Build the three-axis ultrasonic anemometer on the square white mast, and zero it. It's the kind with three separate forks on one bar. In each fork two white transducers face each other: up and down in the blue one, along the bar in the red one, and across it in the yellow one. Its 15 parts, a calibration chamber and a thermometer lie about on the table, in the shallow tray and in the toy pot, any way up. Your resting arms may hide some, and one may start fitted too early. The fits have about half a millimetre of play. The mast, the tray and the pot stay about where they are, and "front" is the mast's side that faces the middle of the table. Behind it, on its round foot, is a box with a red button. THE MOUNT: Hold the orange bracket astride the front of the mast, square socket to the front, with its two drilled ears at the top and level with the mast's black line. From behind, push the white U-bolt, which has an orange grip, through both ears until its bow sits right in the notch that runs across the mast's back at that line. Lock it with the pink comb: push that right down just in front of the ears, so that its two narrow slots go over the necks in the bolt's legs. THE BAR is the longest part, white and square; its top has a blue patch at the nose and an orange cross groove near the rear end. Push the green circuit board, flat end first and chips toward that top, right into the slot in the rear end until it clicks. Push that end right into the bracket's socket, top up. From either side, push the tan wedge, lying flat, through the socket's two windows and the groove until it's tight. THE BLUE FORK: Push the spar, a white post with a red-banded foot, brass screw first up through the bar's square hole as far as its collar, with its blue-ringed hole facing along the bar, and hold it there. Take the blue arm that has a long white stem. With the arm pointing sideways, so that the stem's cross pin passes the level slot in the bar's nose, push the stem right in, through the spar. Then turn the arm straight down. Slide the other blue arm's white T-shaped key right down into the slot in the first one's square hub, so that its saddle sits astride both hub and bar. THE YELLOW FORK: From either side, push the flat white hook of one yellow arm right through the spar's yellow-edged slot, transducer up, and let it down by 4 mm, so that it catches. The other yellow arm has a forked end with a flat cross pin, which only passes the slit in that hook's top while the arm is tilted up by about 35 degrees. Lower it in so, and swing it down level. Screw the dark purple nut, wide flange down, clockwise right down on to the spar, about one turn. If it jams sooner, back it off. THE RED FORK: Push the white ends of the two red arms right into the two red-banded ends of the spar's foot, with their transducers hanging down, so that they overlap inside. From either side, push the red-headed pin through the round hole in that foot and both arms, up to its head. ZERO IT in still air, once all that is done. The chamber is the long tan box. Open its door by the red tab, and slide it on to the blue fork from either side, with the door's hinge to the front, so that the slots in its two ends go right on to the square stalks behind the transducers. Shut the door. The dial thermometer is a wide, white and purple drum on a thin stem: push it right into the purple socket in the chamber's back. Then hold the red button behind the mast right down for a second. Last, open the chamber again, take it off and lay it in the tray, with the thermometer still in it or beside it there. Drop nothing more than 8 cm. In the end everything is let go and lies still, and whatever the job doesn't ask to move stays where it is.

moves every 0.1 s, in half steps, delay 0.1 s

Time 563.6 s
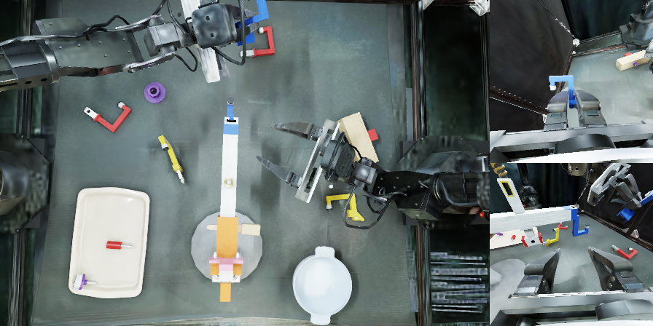C585 R517643273410519539540500592057 L514627322587532538526535410009

R498498506 L505440422492522458492
R498498506 L501446418492524460492
R498498506 L497450416490526463492
R498498506 L493450414488528463492
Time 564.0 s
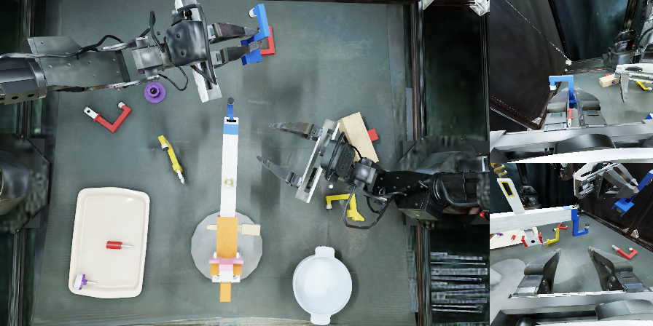C585 R517643273410519539540500592057 L515620310595513527523524406009

R498498506 L487456411486530465492
R498498506 L483458411486530467492
R498498506 L486470439491522479492
R498498506 L485474441491520482492
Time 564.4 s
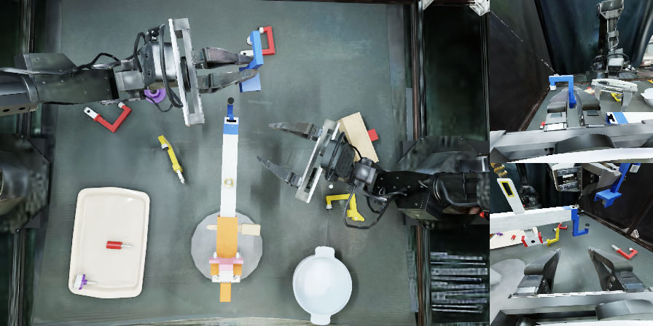C585 R517643273410519539540500592057 L512614296599496511512512401009

R498498506 L483476443489522483492
R498498506 L483476441489522483492
R498498506 L483478449491520484492
R498498506 L483484455491516486492
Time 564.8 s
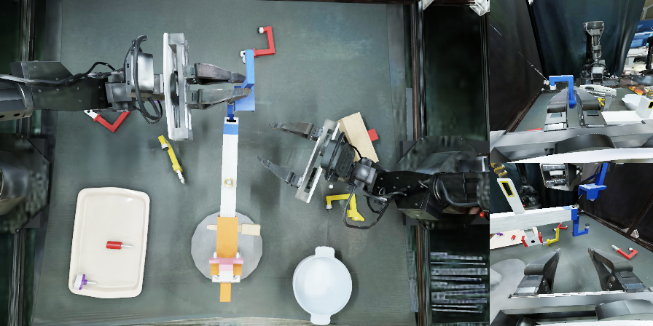C585 R517643273410519539540500592057 L510612288599488501502505400009

R496496506 L486486461493514488492
R498498506 L488488467493512490492
R498498506 L491490477496510494492
R498498506 L493498484498506496492
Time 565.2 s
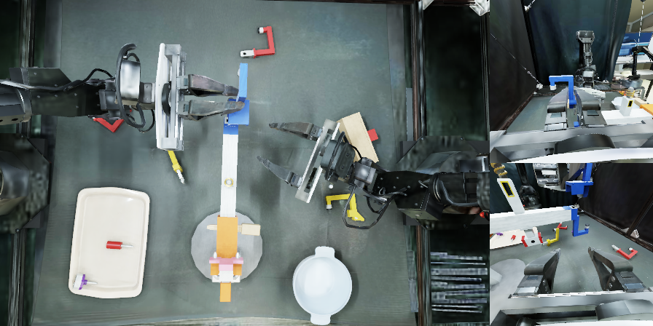C585 R517643273410519539540500592057 L507610283598482495495501400009

R498498506 L495506490
R498498506 L498510494
R498498506 L498518496500502498492
R498496506 L498520498
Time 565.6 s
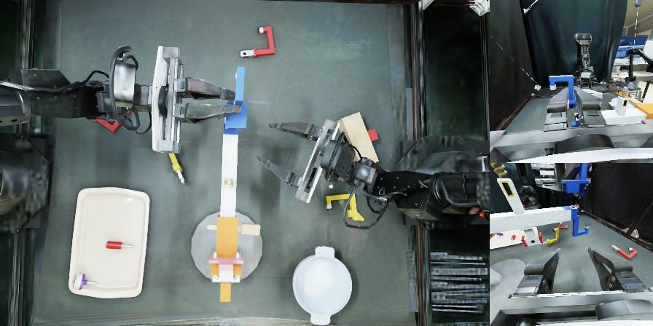C585 R517643273410519539540500592057 L507610282598480494494500400009

R498498506 L500516500
R498498506 L500512500
R498498506 L502508500
R498498506 L502510500
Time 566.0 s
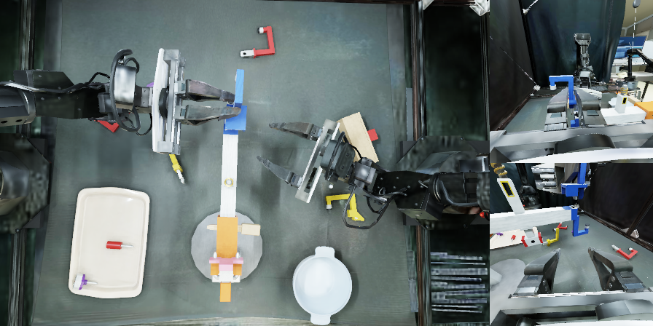C585 R517643273410519539540500592057 L506611282598479493493500400009

R498498506 L502508500
R498498506 L502510500
R498498506 L500508500
R498498506 L502508500
R500498506 L500508500
R498498504 L500506500
R498498504 L500504498
R498498504 L500506500
R498498504 L500506500
R498498504 L500506500
R498498504 L500506500
R498498504
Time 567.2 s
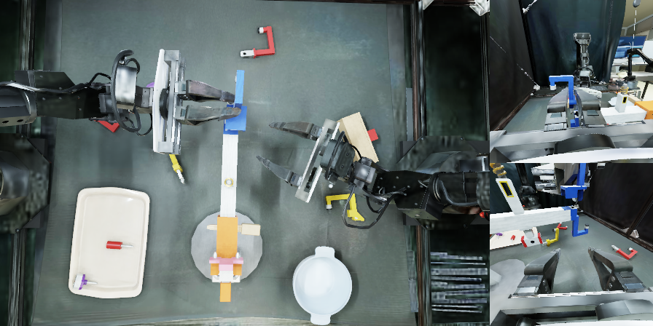C585 R517643273410519539540500592057 L506612282598479493493500400009

R498498504 L500504500
R498498504
R498498504
R498498504 L496504500
R498498504 L494508500498502500492
R500500504 L490508503
L488508505496502500492
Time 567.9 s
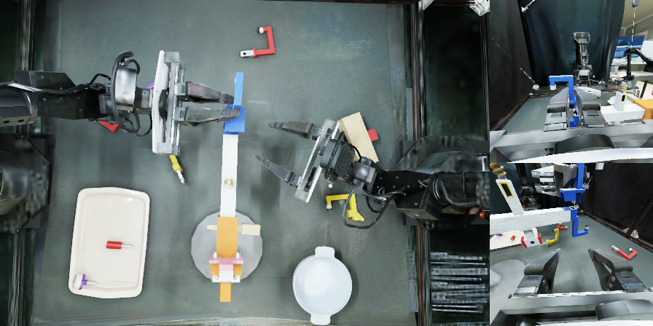C585 R517643273410518539540499592057 L506613281598479492492500400009

L492508504
L496510502
L498508500
L498504502
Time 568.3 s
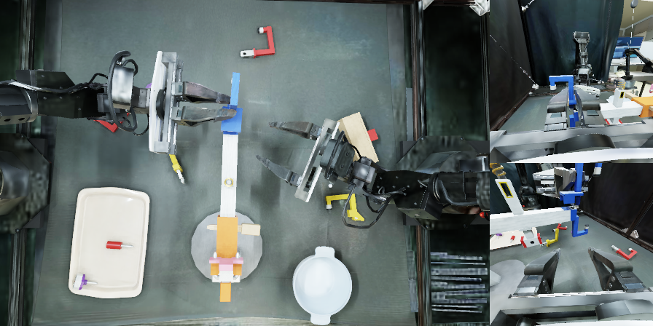C585 R517643273410518539540499592057 L505614281597479492491499400009

hold
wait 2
L498502504
hold
hold
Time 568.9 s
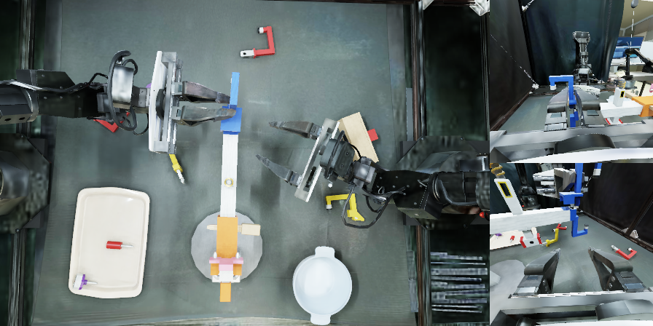C585 R517643274410518540540499592057 L505614282598479492491499400009

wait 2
L504502496
L504500496502498500492
L504502494
L504500492
L502504492
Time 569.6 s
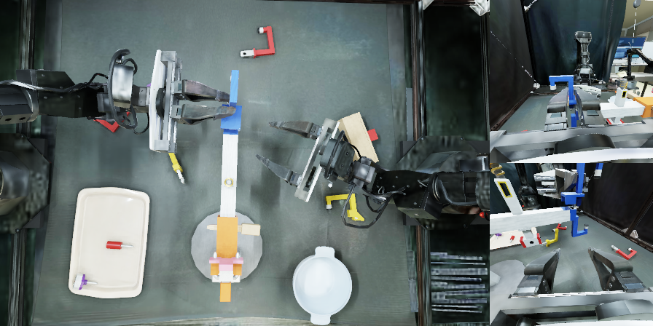C585 R517643274410518540540499592057 L505614283598479493493499400009

L501508490
L502510492
L502510492
L501512490
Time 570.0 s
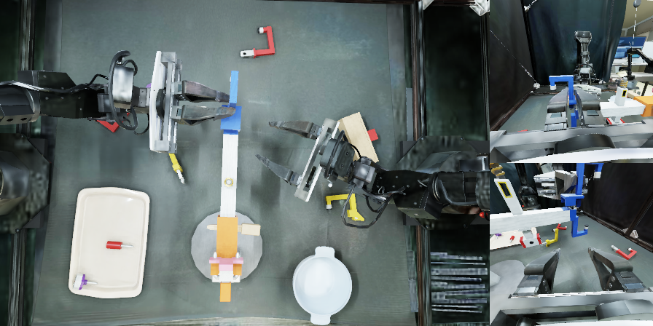C585 R517643274410518540540499592057 L505615282598479493493499400009

L502514492
L502514492
L502514492
L501514490
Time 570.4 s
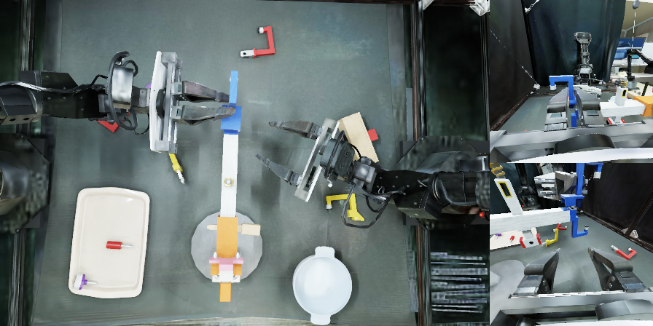C585 R517643274410518540540499592057 L504615283597478493493499400009

L502514492
L502512492
L502512492
L502512492
L502510492
L502510492
L502512492
L502512492
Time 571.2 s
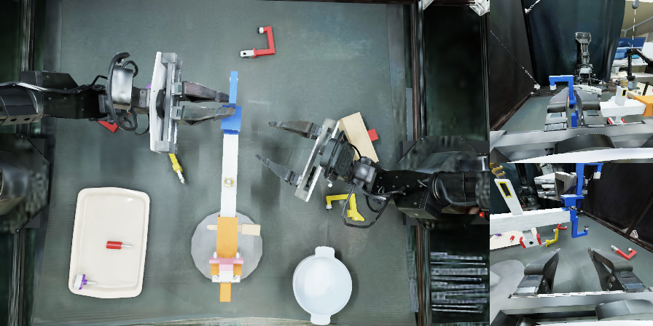C585 R517643274410518540540499592057 L504615282597478493493499400009

L502510492
L502510494
L502508492
L502510492
L502508492
L502510492
L502510494
L502508494
L502508494
L502510494
L502508492
L500508494
L502504494
L502498494
L504496494498502500492
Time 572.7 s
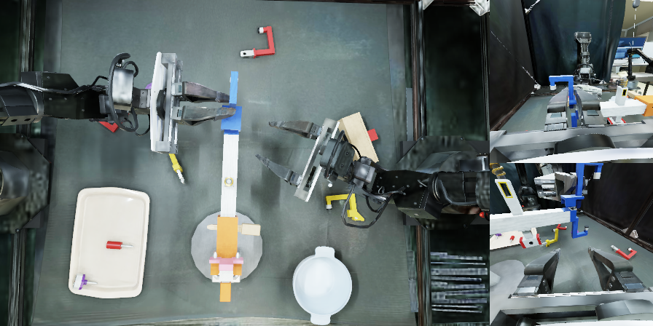C585 R517643274410518540540499592057 L505615282597478494494500400009

L504488494
L504488492
L504486492
L503484490
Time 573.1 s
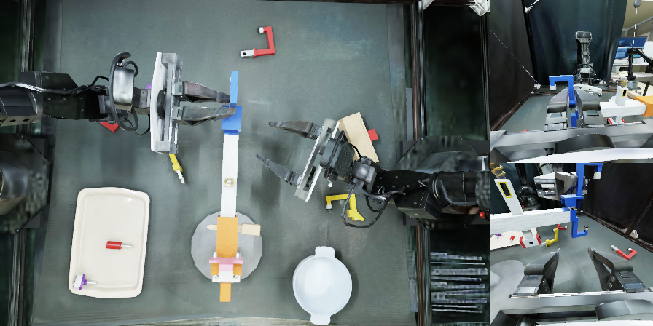C585 R517643274410518540540499592057 L505615282597479494494499400009

L503488490
L502488492
L501486490
L502486492
L502486492
L502488494
L502486492
L502488492
L502486492
L502486492
L502486492
L502486492
L502486492
L502486492
L502484492
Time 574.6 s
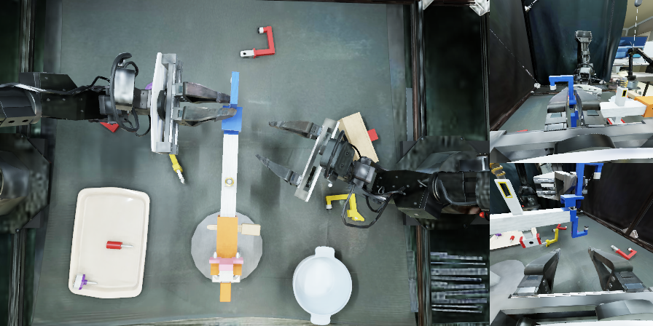C585 R517643274410518540540499592057 L505615282598479494494499400009

L502486494
L500484500
L500486498
L500484498
L500484498
L500484498
L500482498
L500484498
L500484498
L500486498
L500484498
L500484500
L500484500
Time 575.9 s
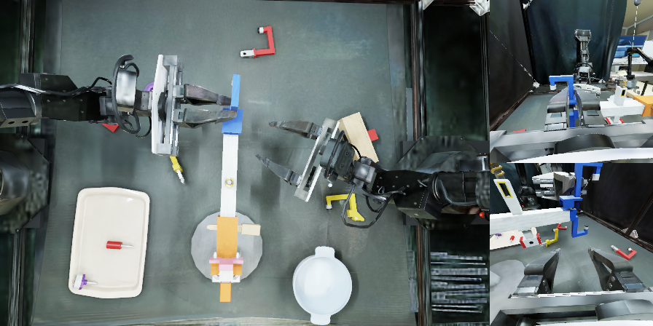C585 R517643274410518540540499592057 L505616281598480493493499400009

L500486500
L500486500
L500488500
L500488500
L500488500
L500490500
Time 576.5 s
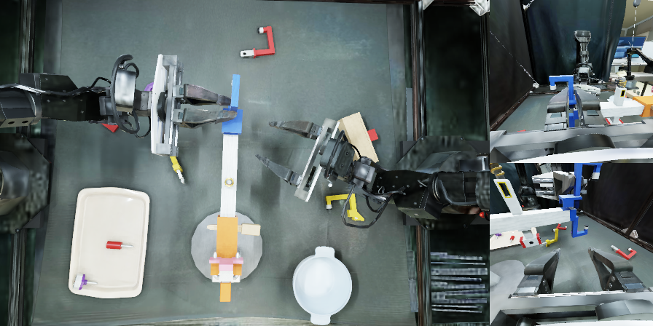C585 R517643274410518540540499592057 L505615281598479493493498400009

L500490500
L502492500
L502492500
L500492500
L502492500
L502492500
L500492500
L500492500
L502492500
L500492500
L502492500
L502492500
L500492500
L502494500
L500496500
L500500500
L500502502
L500508506
L500512508
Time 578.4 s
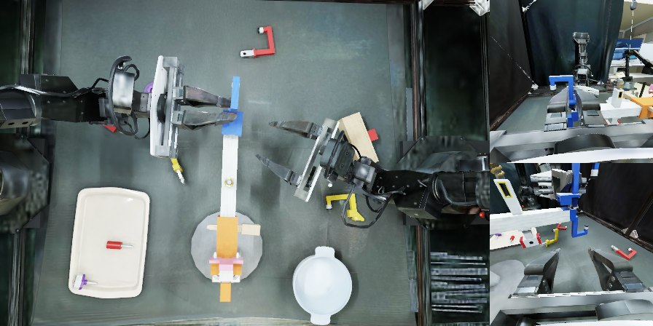C585 R517643274410518540540499592057 L505614280597478492492498400009

L500514508
L501516510
L500516508
L501516510
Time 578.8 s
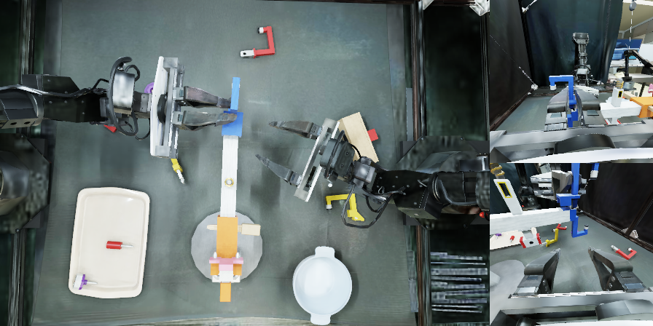C585 R517643274410518540540499592057 L505615280597477492491498400009

L501516510
L501514510
L501514510
L501514510
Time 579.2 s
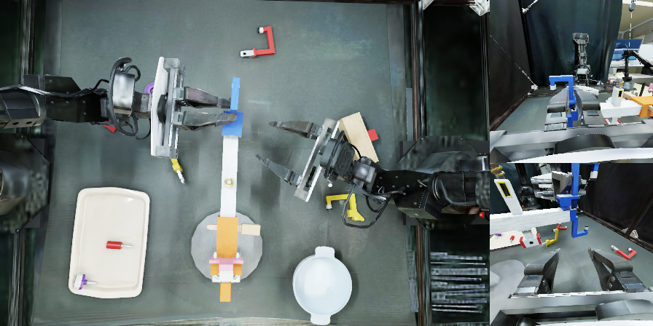C585 R517643274410518540540499592057 L505615280597477492491498400009

L501516510
L501516510
L501514510
L501514510
L501514510
L501514510
L501514510
L501512510
L500514508
L500512506
L500512506
L500512506
L500512508
L500512508
L500512506
L500512506
L500510506
L500510506
L500510506
L500506506
L500502504
L500496504498500502492
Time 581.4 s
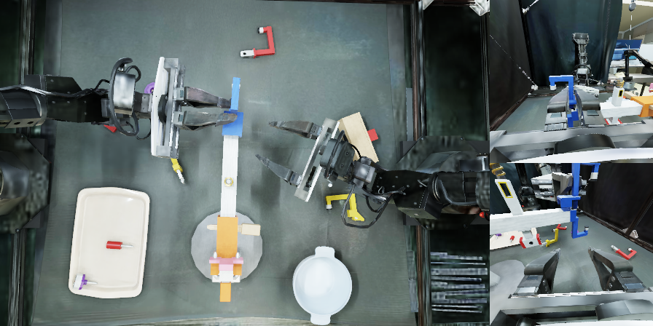C585 R517643274410518540540499592057 L505615280597477492491499400009

L498490502
L498486500500500498492
L498482498
L496484502
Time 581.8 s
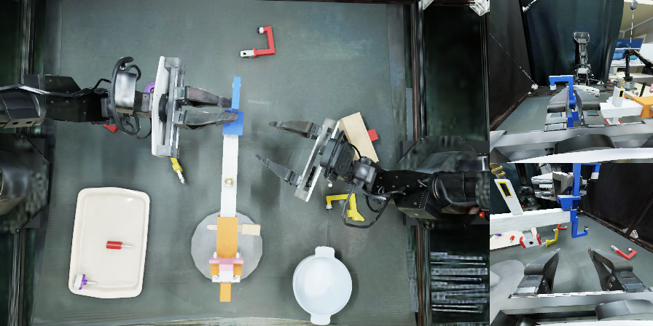C585 R517643274410518540540499592057 L505615280597478492492498400009

L496484504500496498492
L496484504500494498492
L494484506500492496492
L494486500
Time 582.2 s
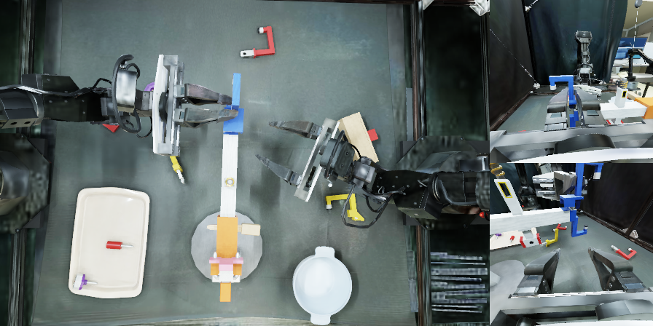C585 R517643274410518540540499592057 L505615282598479495495498400009

L494484498
L494486496
L494486496
L496488496
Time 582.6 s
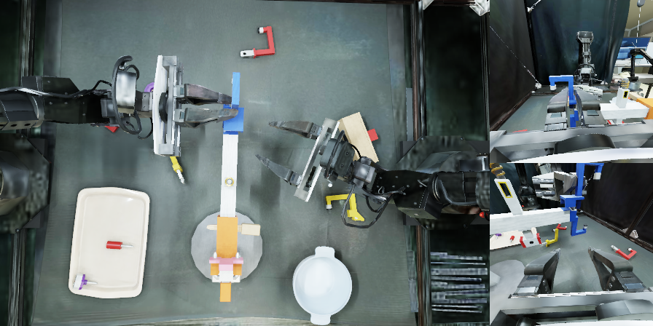C585 R517643274410518540540499592057 L505615282598478496496498400009

L496486496
L494486498
L496488496
L494486496
L496486496
L496486496
L496488496
L494486498
L494488496
L496486496
L496486496
L496486498
L496488496
L496488496
L496488496
L494488496
L494488498
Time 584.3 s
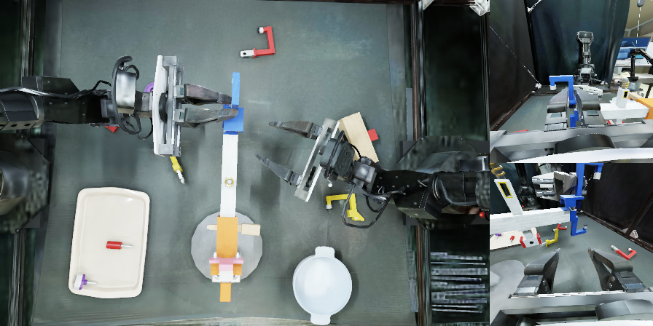C585 R517643274410518540540499592057 L505616282598478497496498400009

L496486496
L498486496
L498486496
L496484498
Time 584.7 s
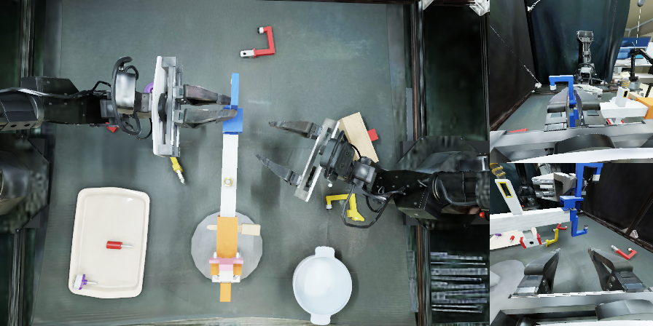C585 R517643274410518540540499592057 L505616282598479497496498400009

L498488498
L498488498502500494492
L498488498500500492492
L498494498498500494492
L498502500
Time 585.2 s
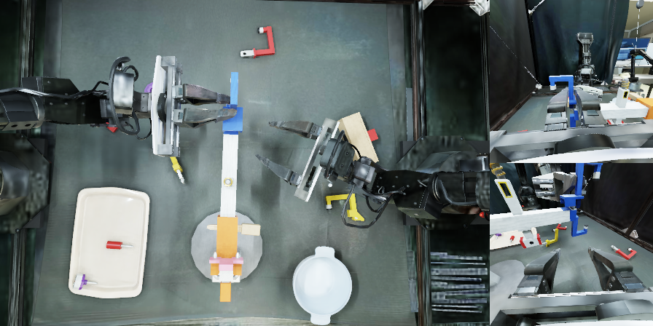C585 R517643274410518540540499592057 L505615282597477497496498400009

L500506496496502502492
L500508498500500504492
L500508496
L498506496504502500492
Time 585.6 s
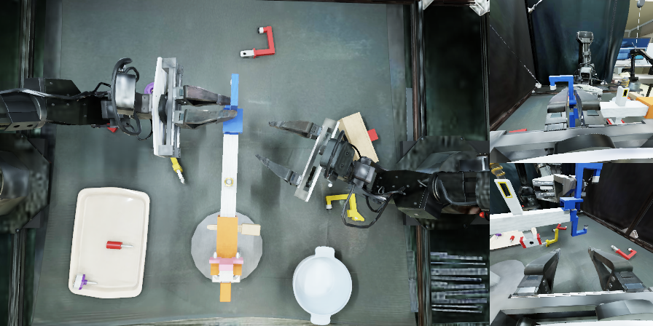C585 R517643274410518540540499592057 L505617282597478497496498400009

L498506496
L496508498502500496492
L496510500502500494492
L496514500498500496492
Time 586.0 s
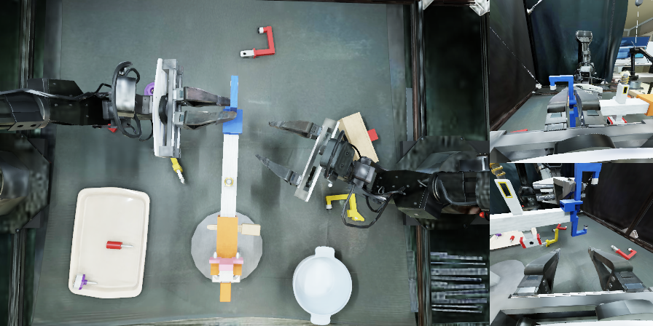C585 R517643274410518540540499592057 L505618282597476496496500400009

L498512500496500496492
L498504500494500498492
hold
L498500498498500502492
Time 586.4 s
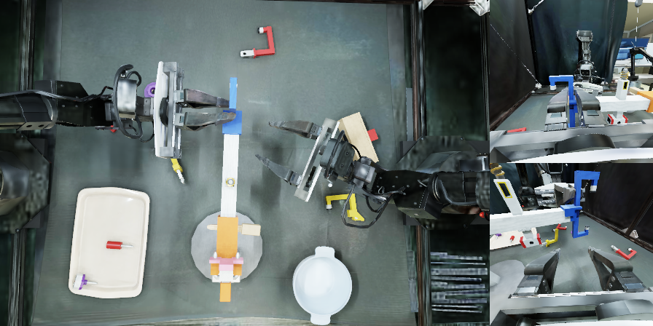C585 R517643274410518540540499592057 L505620282597475497496499400009

hold
L498496498
L498494500
L498496498
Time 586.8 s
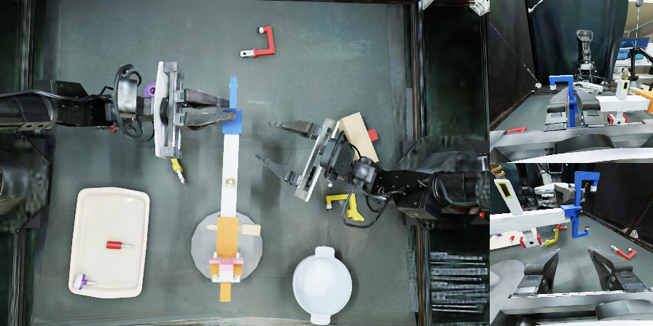C585 R517643274410518540540499592057 L505620282597476497496498400009

L498496498
L500494500
L500494500
L498496498
L498496498
L498496498
L498494498
L498494498
L498496498
L498494498
L498496498
L498494498
L498494498500502500520
L498494498500502500520
L498494500500500500515
L498492502
L498490500
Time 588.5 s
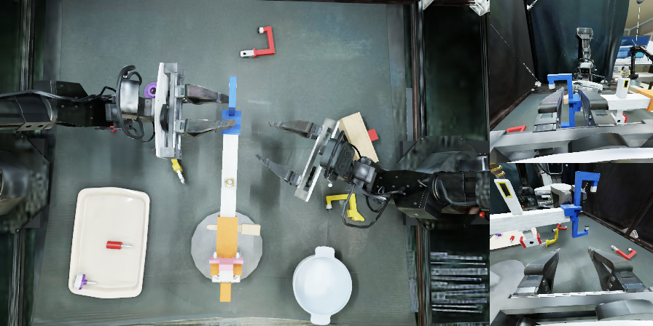C585 R517643274410518540540499592057 L505621282597478496496499400027

L498488498
L498488500
L496490498
L498488498
L498488500
L498488498
L496488498
L498488496
L496488498
L498488498
L498486500
L498486500
L498488498
L498488498
L496488500
L498488496
L496488498
L478492499
L460498500
L448488509504496496509
L445474515506492496509
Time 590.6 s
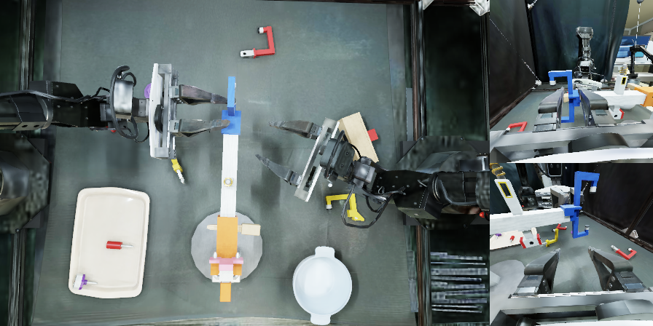C585 R517643274410518540540499592057 L501623282598479497497498400029

L462438534514482495505
L479412549520472497500
L492408561522468503500
L498414562522466507500
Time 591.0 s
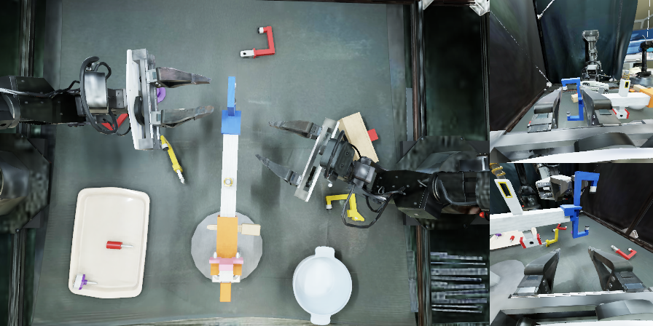C585 R517643274410518540540499592057 L496615288598479507508507401036

L502422566523466511500
L502430564523466515500
L502440560521470519500
L501448558517472521500
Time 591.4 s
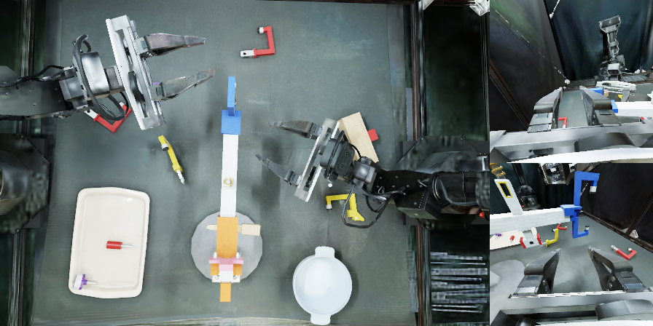C585 R517643274410518540540499592057 L496606300596488524527523406036

L501454552515476523500
L501464548514478527500
L498472542512480529500
L496476536512484531500
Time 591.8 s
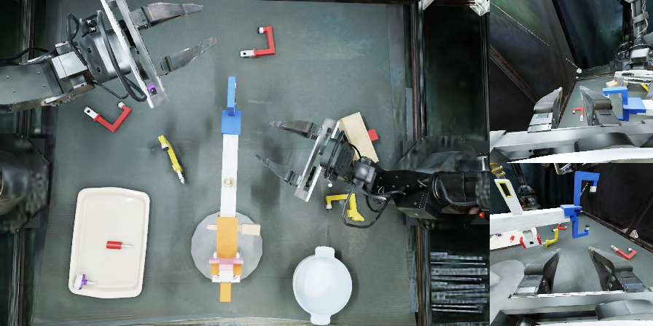C585 R517643274410518540540499592057 L495603309592503538534539414036

L497486524508490534500
L499488516508494536500
L497492510506498536500
L496494504504500534500
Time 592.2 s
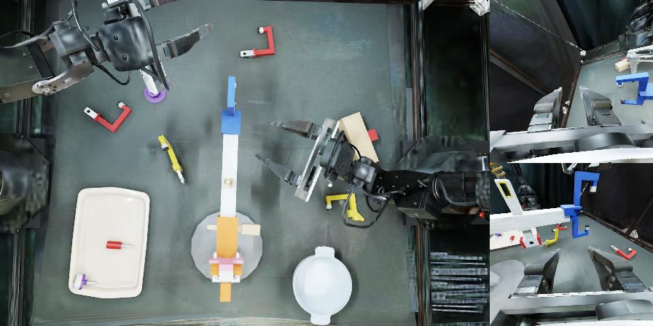C585 R517643274410518540540499592057 L494606315586524545527553419036

L492496502502502534500
L490498503504502536500
L484502505506502538500
L482504505510506539500
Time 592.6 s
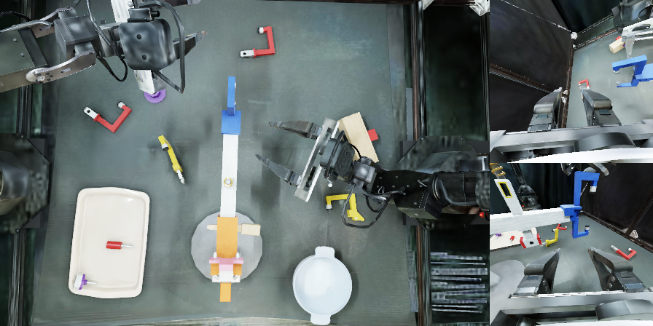C585 R517643274410518540540499592057 L492611315578545542511557419036

L482512495504510538500
L485516489500512536500
L487520481496514534500
L487522475496518534500
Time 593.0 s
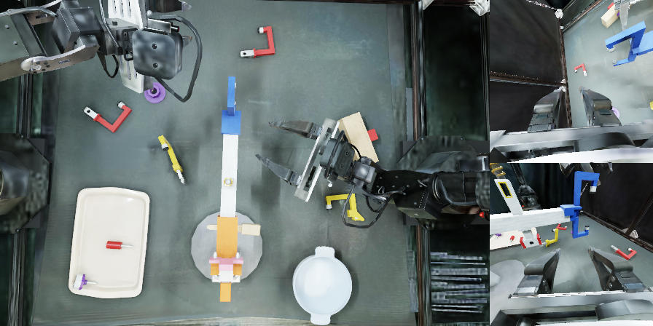C585 R517643274410518540540499592057 L487616314567564539489560421036

L488522469494522532500
L488520467492524531500
L488522461492526529500
L488522459490526527500
